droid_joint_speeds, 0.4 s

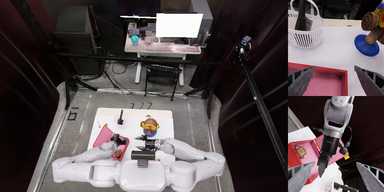R joints -58 -32 11 -118 -18 -17 3, 251 65 308, 13 96 -23, 56 12 82, 72. L joints 82 -17 -27 -116 -76 -1 22, 335 189 156, 64 -32 -70, -25 -95 21, 69. Camera -105 -16 1518, 54 3 -84, 4 -100 -1

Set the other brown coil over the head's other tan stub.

[0.00, 0.00, 0.00, 0.00, 0.00, 0.00, 0.00, 0.08, -0.13, 0.16, 0.05, 0.03, 0.45, 0.37, -0.40, 0.14]
